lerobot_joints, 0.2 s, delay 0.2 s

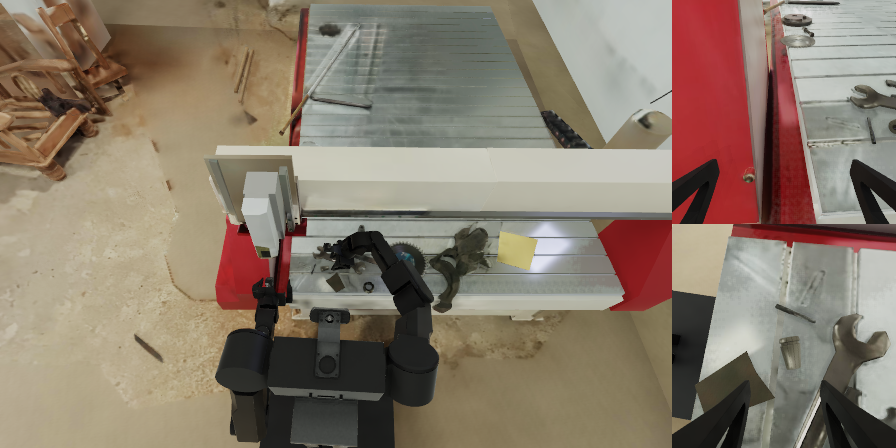R joints -50 10 46 -55 -41 71 57, 473 11 67, -10 56 -82, 99 16 -1, 52. L joints -16 -4 2 115 5 -1 -29, 372 226 79, 94 -1 -35, -1 -100 0, 99. Camera -187 -18 1351, 55 2 -83, 5 -100 1
{"right_j1.pos": -49.7, "right_j2.pos": 10.4, "right_j3.pos": 46.3, "right_j4.pos": -55.0, "right_j5.pos": -40.9, "right_j6.pos": 70.5, "right_j7.pos": 56.7, "right_grip.pos": 52, "left_j1.pos": -16.2, "left_j2.pos": -4.2, "left_j3.pos": 2.2, "left_j4.pos": 114.9, "left_j5.pos": 4.6, "left_j6.pos": -0.7, "left_j7.pos": -29.2, "left_grip.pos": 99}

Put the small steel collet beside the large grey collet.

{"right_j1.pos": -49.8, "right_j2.pos": 10.0, "right_j3.pos": 46.3, "right_j4.pos": -54.9, "right_j5.pos": -40.9, "right_j6.pos": 70.5, "right_j7.pos": 56.8, "right_grip.pos": 52, "left_j1.pos": -16.3, "left_j2.pos": -4.5, "left_j3.pos": 2.4, "left_j4.pos": 115.0, "left_j5.pos": 4.9, "left_j6.pos": -0.8, "left_j7.pos": -29.1, "left_grip.pos": 99}
